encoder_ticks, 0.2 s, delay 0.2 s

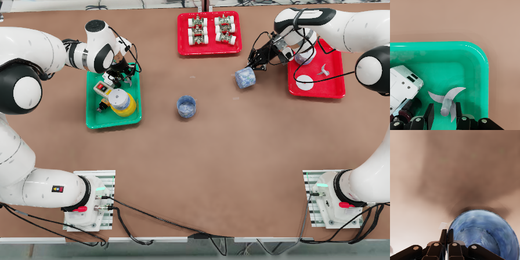R joints 8 42 9 -100 50 127 51, 573 -200 43, -21 66 -72, -95 -31 0, 6. L joints -5 23 -8 -126 5 147 -24, 540 389 50, 1 0 -100, 11 -99 0, 32. Camera -62 34 1051, 31 2 -95, -2 -100 -3
2139,2526,2155,912,2613,3490,2630,6,1992,2311,1951,618,2109,3725,1777,32

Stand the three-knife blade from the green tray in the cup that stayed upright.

2139,2520,2155,901,2611,3498,2628,0,1992,2318,1952,627,2109,3723,1778,32
